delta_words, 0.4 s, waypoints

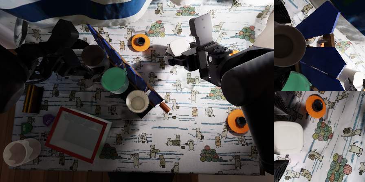R 152 608 250, -22 82 53, 93 1 38, 93. L -155 569 209, 48 80 35, 57 1 -82, 94. Camera 691, -1 99 15, 100 1 0

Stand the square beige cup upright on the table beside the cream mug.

R left 1 down 10 away 6 tipaway 0 close 1 L right 0 open 1
